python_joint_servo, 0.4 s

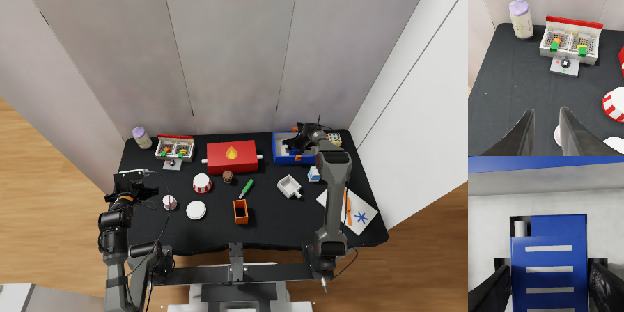R joints -2 132 -97 7 43 -4, 506 -302 29, 26 10 -96, -2 -99 -11, 59. L joints 10 31 -34 -4 46 5, 199 333 284, 78 10 -62, 12 -99 0, 19. Camera -199 -4 1042, 55 1 -83, -3 -100 -3
right.servo_j([-0.036, 2.301, -1.691, 0.122, 0.758, -0.074])
right.gripper.move(0.059)
left.servo_j([0.176, 0.539, -0.601, -0.068, 0.799, 0.090])
left.gripper.move(0.019)

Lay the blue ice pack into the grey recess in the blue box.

right.servo_j([0.009, 2.273, -1.577, -0.029, 0.603, 0.050])
right.gripper.move(0.018)
left.gripper.move(0.020)
